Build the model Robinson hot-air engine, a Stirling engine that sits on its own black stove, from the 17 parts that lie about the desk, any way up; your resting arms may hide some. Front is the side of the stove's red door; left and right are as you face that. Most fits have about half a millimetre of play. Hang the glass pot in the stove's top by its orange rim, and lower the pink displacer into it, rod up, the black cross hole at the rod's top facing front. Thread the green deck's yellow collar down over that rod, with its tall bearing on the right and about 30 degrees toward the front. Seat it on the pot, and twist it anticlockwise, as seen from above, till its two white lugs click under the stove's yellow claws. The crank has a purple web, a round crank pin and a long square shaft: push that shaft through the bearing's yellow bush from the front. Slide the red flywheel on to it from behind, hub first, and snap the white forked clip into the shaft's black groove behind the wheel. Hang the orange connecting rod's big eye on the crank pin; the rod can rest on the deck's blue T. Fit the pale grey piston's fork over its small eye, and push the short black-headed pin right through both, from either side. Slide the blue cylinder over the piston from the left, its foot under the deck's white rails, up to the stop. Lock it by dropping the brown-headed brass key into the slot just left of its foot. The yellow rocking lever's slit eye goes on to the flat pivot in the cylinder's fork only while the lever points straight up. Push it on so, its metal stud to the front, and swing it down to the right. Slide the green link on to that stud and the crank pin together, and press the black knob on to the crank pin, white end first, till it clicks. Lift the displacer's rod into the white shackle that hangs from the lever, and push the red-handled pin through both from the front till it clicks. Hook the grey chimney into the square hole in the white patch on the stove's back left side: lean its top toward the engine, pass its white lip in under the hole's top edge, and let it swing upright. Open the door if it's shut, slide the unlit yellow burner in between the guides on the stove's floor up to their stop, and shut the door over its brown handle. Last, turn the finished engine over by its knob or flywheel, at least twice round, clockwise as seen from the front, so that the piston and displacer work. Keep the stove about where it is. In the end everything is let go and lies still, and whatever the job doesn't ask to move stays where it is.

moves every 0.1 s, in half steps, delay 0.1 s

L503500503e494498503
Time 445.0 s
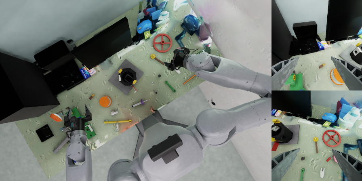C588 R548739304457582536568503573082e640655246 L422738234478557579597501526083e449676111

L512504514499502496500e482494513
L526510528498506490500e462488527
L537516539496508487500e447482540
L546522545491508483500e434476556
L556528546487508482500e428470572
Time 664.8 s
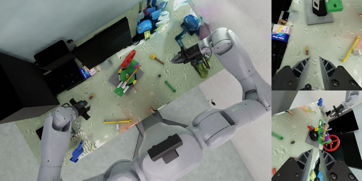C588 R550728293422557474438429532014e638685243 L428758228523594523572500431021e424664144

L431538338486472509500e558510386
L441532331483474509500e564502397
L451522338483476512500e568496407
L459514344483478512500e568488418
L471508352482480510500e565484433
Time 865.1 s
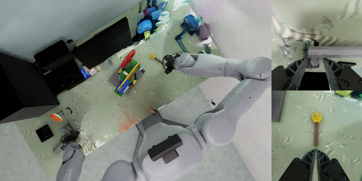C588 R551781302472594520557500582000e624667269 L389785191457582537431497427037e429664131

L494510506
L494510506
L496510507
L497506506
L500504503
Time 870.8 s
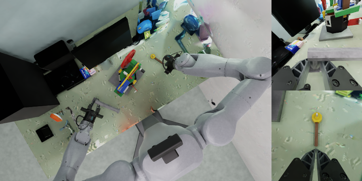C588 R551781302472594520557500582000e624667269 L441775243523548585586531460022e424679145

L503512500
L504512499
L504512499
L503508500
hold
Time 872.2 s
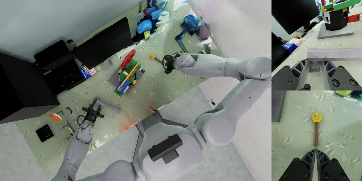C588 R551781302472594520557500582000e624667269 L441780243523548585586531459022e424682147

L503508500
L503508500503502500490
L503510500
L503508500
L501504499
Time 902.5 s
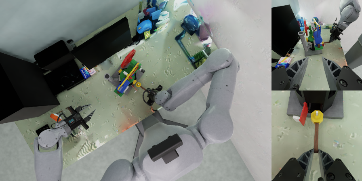C588 R523781254472593522560499580009e597683282 L446728233561557554566500425034e429658132

R496512490e504532487
R500508494e501516493
R501504499
R501504501
hold
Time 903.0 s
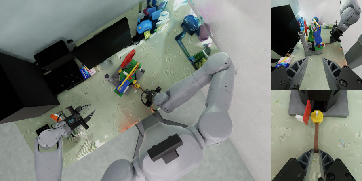C588 R521783252472594522561500579009e598689279 L446728233561557554566500425034e429658132

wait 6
R496500504
R493502507
R490502510
R490500510
R487500513
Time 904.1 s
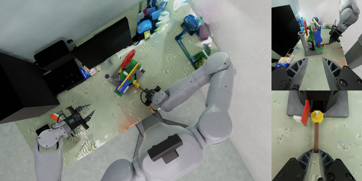C588 R520784254472594521561500579009e597689279 L446728233561557554566500425034e429658132

R485500513
R485500513
R485500513
R485500513
R485498513
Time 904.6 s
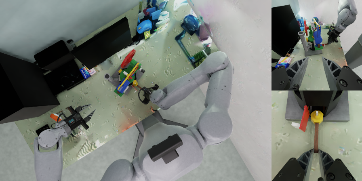C588 R517784256472594521561500579009e595689280 L446728233561557554566500425034e429658132

R489498509
R490498507
R490500507
R490498510
R492498509
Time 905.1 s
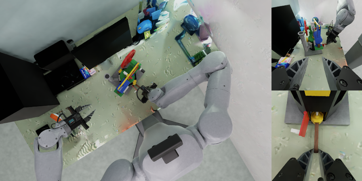C588 R515784258472594521561500579009e593689281 L446728233561557554566500425034e429658132

R492498509
R490498507
R492498506
R492498506
R492498506
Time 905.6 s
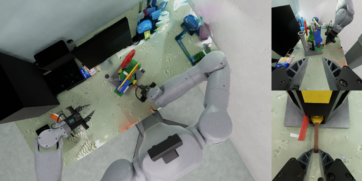C588 R513784259472594522561500579009e592689281 L446728233561557554566500425034e429658132

R490498507
R492498506
R493498507
R493498507
R490498507
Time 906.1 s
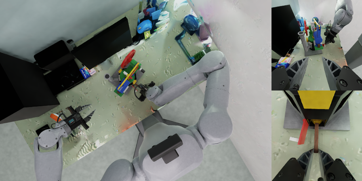C588 R512784261472594522561500579009e591689281 L446728233561557554566500425034e429658132

R492498506
R496498504
hold
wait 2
R493500504
R490500507
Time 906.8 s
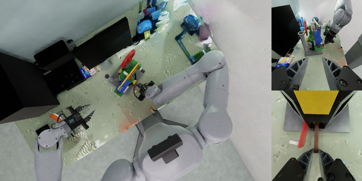C588 R511784261472594522561500579009e591689281 L446728233561557554566500425034e429658132

R490498507
R490498507
R490500507
R490500507
R493500504
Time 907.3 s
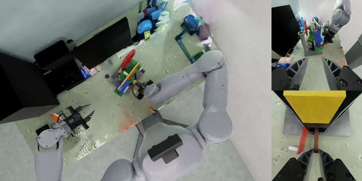C588 R508784263472594522561500579009e589689282 L446728233561557554566500425034e429658132

R493498504
R493498504
R492500506
R492500506
R494500506
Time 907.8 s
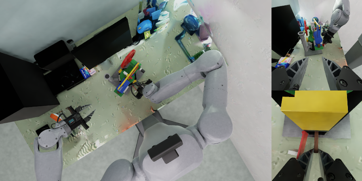C588 R507784264472594522561500579009e588689282 L446728233561557554566500425034e429658132

R494500506
R493498504
R492500506500500497492
R492500506
R494500503
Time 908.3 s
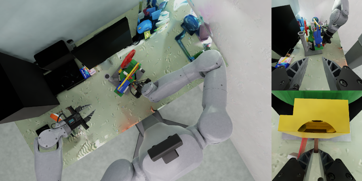C588 R506784265474594521561499579009e587689282 L446728234561557554566500425034e429658132

R497498503
R497498503
R497500503
R497500503
R497498503
R497498503
R497500503
R497500503
R497498503
R497498503
R497500503
R497500503
R497498503
R497498503501500501514
R497500503501500501508
R499500501501500501505
hold
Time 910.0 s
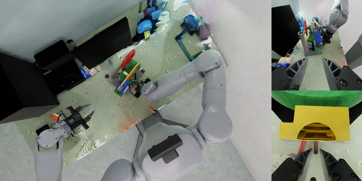C588 R505784266473594522561499579017e587689282 L446728234561557554566500425034e429658132

hold
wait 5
R503488497
R507478496
R507470498500502503500
R506468500
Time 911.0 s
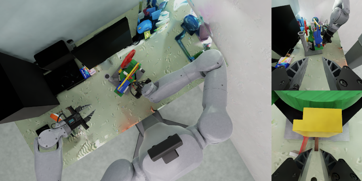C588 R506782265473594522561499579017e588688282 L446728234561557554566500425034e429658132

R507470498
R506470500501500501500
R497474497503500506500
R486476495504500510500
R481478490504498510500
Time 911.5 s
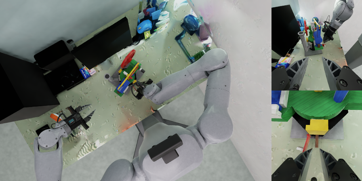C588 R506774263469592523562501579017e591685283 L446728234561557554566500425034e429658132

R481478488503498508500
R481478488503500508500
R481478488504500510500
R489486489503500506500
R489504489503500503483
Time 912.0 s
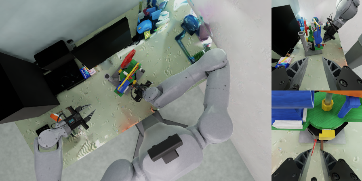C588 R502770261462589526561503579017e589686282 L446728234561557554566500425034e429658132

R481514488506500503483
R481520485507500501495
R483520483507500501500
R487516487
R490520496
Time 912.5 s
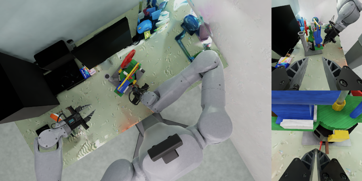C588 R498772258460586531561500579000e584690282 L446728234561557554566500425034e429658132

R490524507
R492524509
R503512508
R513504510
R519502515
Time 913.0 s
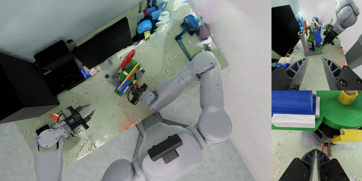C588 R497777259460586531561500579000e583692282 L446728234561557554566500425034e429658132

R519500518
R513498513
R509498511
R507500515
R509500517
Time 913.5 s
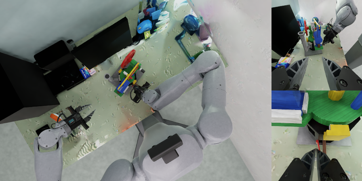C588 R500777262460586531561500579000e587690282 L446728234561557554566500425034e429658132

R506498517
R503498517
R502500516
R503500517
R502500516
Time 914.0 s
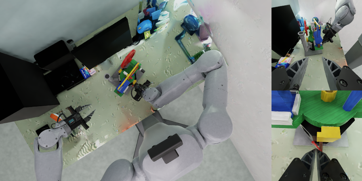C588 R501777264460586531561500579000e588689282 L446728234561557554566500425034e429658132

R499500516
R497500514
R497498514
R497498514
R497498514
